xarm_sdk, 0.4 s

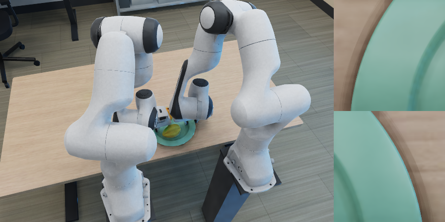R 309 -131 17, 1 7 -100, -1 -100 -7, 37. L 307 79 17, 1 -7 -100, 0 -100 7, 37. Camera -409 204 1072, 60 -17 -78, -27 -96 1
right.set_servo_cartesian([309.4, -130.9, 16.6, -176.2, -0.4, -0.8])
right.set_gripper_position(406)
left.set_servo_cartesian([306.6, 78.6, 16.5, 175.9, -0.3, -0.1])
left.set_gripper_position(407)

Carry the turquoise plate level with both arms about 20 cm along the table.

right.set_servo_cartesian([306.6, -82.3, 71.8, -175.8, 0.0, -0.2])
right.set_gripper_position(356)
left.set_servo_cartesian([306.0, 116.5, 72.1, 176.0, -0.3, -0.7])
left.set_gripper_position(357)
